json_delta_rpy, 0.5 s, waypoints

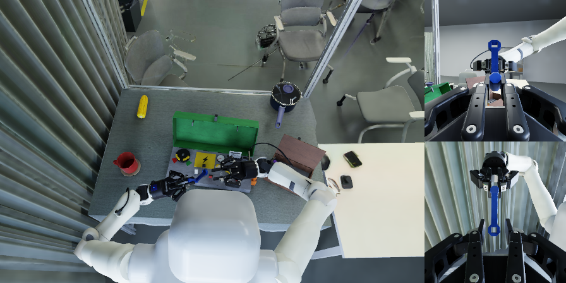R 340 -21 312, -24 96 14, -97 -25 2, 34. L 317 75 289, 23 -94 25, -97 -23 3, 18. Camera -22 -19 1273, 47 2 -88, 5 -100 1

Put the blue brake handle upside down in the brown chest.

{"right": {"position": {"x": -6.7, "y": 47.6, "z": 3.6}, "rotation": {"roll": 6.4, "pitch": 0.9, "yaw": 2.1}}, "left": {"position": {"x": 2.8, "y": 2.3, "z": -2.5}, "rotation": {"roll": 0.6, "pitch": -0.1, "yaw": 0.5}, "grip": 0.00}}
